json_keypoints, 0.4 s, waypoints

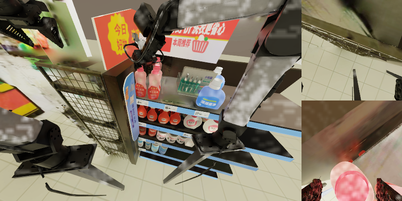R 346 19 203, 55 33 -77, 52 -85 1, 56. L 275 354 303, 46 1 -89, 0 -100 -1, 94. Camera -126 27 367, 75 -13 -65, -12 -99 6
{"right": {"points": [279.5, -21.1, 294.8, 325.7, 51.2, 202.7, 365.6, -13.6, 203.2]}, "left": {"points": [220.3, 353.2, 409.3, 275.1, 297.0, 302.2, 275.6, 410.9, 303.3]}}

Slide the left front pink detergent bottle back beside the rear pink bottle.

{"right": {"points": [281.6, -20.9, 298.4, 333.9, 41.3, 206.2, 361.6, -4.1, 206.6]}, "left": {"points": [220.2, 353.2, 409.4, 275.0, 296.9, 302.3, 275.6, 410.9, 303.4]}}
